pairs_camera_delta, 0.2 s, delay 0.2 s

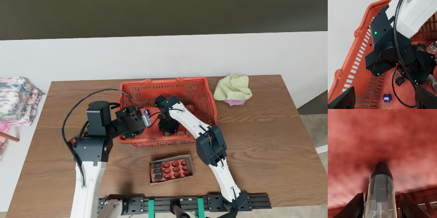R 19 134 904, -9 65 75, 94 30 -15, 37. L -80 27 628, 64 -29 71, 35 93 7, 60. Camera 916, 0 -46 -89

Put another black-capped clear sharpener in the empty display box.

R: position x=-1 y=-3 z=-2 rotation rx=+0.5 ry=-0.6 rz=+0.1 grip=-18 | L: rotation rx=+0.0 ry=+0.1 rz=+0.1 grip=+1
